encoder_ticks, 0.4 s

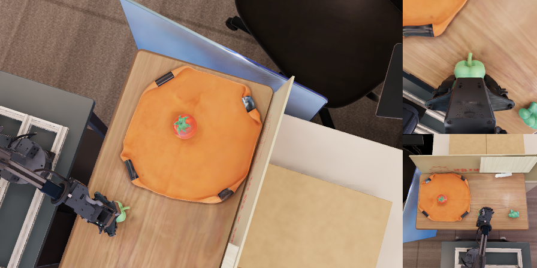R joints -14 -8 46 1 49 -54, 216 -54 29, 2 0 -100, 64 -77 2, 42. Camera 440 -31 1293, -7 17 -98, 95 31 -1
1894,1956,2566,2058,2604,1436,42

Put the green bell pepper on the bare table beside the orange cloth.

1889,1977,2574,2060,2580,1434,52
